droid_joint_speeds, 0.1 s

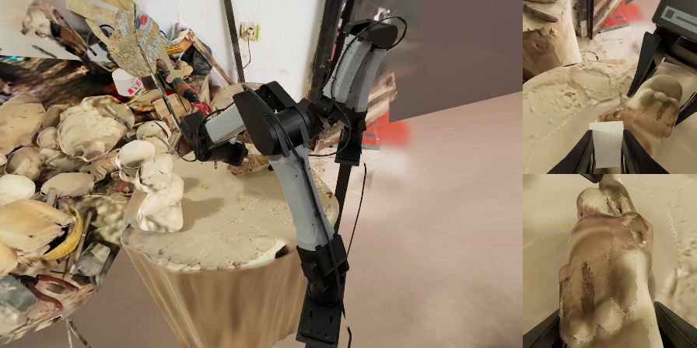R joints 49 80 14 27 15 12, 235 -103 26, 68 40 -62, 51 -86 0, 58. L joints -33 121 81 -23 56 56, 311 -56 80, -24 -83 -50, -97 25 4, 22. Camera 14 753 662, 22 -76 -61, -96 -28 1

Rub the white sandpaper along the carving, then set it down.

[0.00, 0.00, 0.00, 0.00, 0.00, 0.00, 0.82, 0.00, 0.01, 0.00, 0.00, 0.00, -0.01, 1.00]
